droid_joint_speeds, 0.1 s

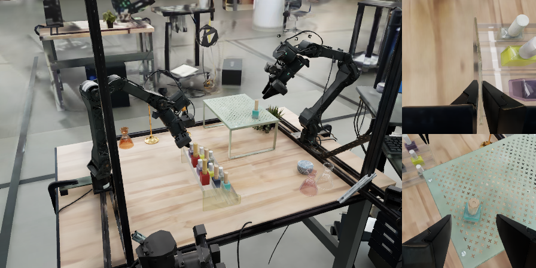R joints -3 52 65 -67 15 19, 57 -244 262, 29 57 -77, 89 -46 -1, 45. L joints 16 92 55 -26 10 18, 69 98 84, -5 -49 -87, -100 8 1, 4. Camera -1062 483 789, 82 -32 -48, -37 -93 0

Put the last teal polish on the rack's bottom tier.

[-0.29, 0.02, -0.50, 0.59, -0.20, -0.26, 0.61, 0.00, 0.00, 0.00, 0.00, 0.00, 0.00, 1.00]
